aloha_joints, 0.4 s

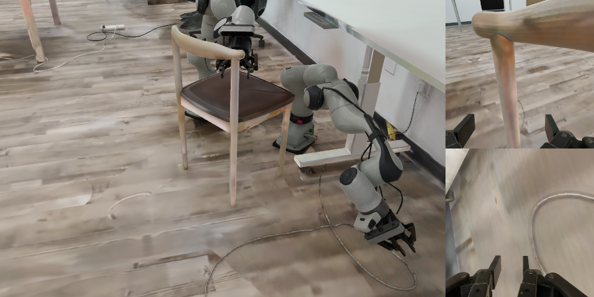R joints -140 66 2 -54 51 131 -12, -567 -966 87, 14 -67 -73, -32 67 -67, 31. L joints -103 16 -37 -92 -38 164 53, -600 -271 566, -83 -39 -41, -42 91 -2, 88. Camera -1655 -947 1107, 68 47 -56, 57 -82 0
[-1.803, 0.272, -0.652, -1.611, -0.660, 2.869, 0.928, 1.00, -2.435, 1.153, 0.030, -0.947, 0.882, 2.291, -0.218, 0.35]

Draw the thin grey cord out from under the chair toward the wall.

[-1.758, 0.211, -0.677, -1.671, -0.731, 2.839, 0.956, 1.00, -2.424, 1.095, 0.012, -1.028, 0.872, 2.299, -0.211, 0.35]
